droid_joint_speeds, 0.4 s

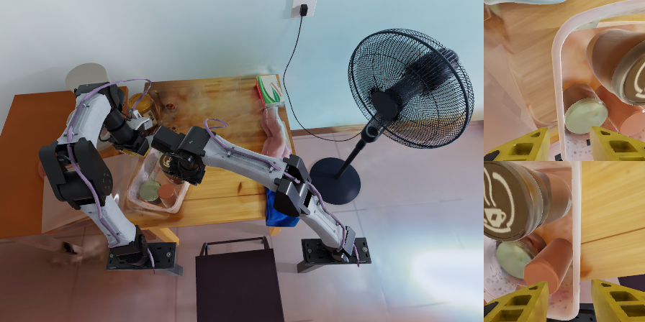R joints 65 133 132 -70 -3 83, 213 166 147, 9 29 -95, -29 -91 -31, 32. L joints 7 106 91 -86 9 27, 300 322 147, -17 -18 -97, -30 -93 22, 30. Camera -132 -3 900, 47 -1 -89, -2 -100 0

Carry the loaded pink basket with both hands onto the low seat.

[0.00, 0.00, 0.00, 0.00, 0.00, 0.00, 0.67, 0.00, 0.01, 0.02, -0.01, -0.01, 0.00, 0.68]
